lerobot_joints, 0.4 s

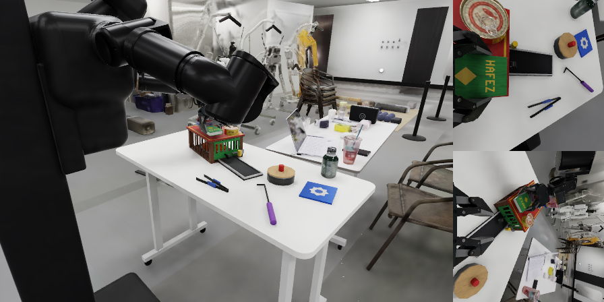R joints -14 -74 41 -138 -71 22 -24, 410 -146 260, 71 49 -51, 57 -82 1, 38. L joints -61 26 -70 -59 6 9 -73, 538 84 151, -12 -49 -86, -97 25 -1, 70. Camera -326 -869 542, 66 66 -36, 70 -71 0
{"right_j1.pos": -14.1, "right_j2.pos": -73.9, "right_j3.pos": 40.8, "right_j4.pos": -137.7, "right_j5.pos": -71.3, "right_j6.pos": 21.8, "right_j7.pos": -23.6, "right_grip.pos": 36, "left_j1.pos": -60.7, "left_j2.pos": 26.1, "left_j3.pos": -69.7, "left_j4.pos": -59.4, "left_j5.pos": 5.8, "left_j6.pos": 9.1, "left_j7.pos": -73.5, "left_grip.pos": 66}

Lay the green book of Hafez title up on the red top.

{"right_j1.pos": -14.1, "right_j2.pos": -73.9, "right_j3.pos": 40.8, "right_j4.pos": -137.7, "right_j5.pos": -71.3, "right_j6.pos": 21.8, "right_j7.pos": -23.6, "right_grip.pos": 36, "left_j1.pos": -60.6, "left_j2.pos": 23.9, "left_j3.pos": -70.3, "left_j4.pos": -54.5, "left_j5.pos": 5.2, "left_j6.pos": 6.0, "left_j7.pos": -73.4, "left_grip.pos": 27}
